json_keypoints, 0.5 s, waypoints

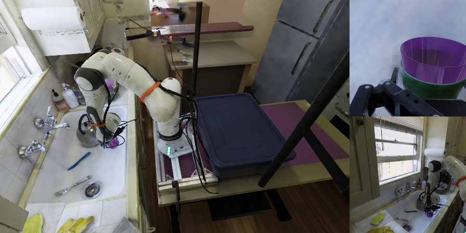R 405 -232 -156, -3 -10 -99, 75 66 -9, 88. Camera 49 618 865, -10 -72 -69, -99 14 0
{"arm": {"points": [408.4, -220.7, -36.9, 364.4, -267.5, -151.7, 445.0, -196.7, -161.0]}}

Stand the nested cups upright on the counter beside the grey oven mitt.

{"arm": {"points": [409.1, -220.5, -35.5, 365.1, -267.6, -150.3, 446.1, -196.1, -159.5]}}
